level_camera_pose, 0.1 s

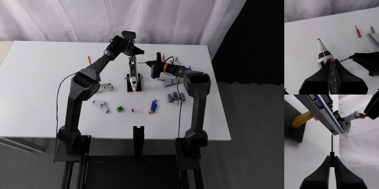R 65 816 699, -75 35 57, -3 -87 50, 9. L -36 725 703, 23 81 54, 95 -8 -29, 8. Camera 918, 2 87 49, 100 -2 0
R516704425425535557497413550009 L491681426523581554595492471008

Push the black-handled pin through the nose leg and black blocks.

R516704425425535557497413550000 L491686426523582553595492471000
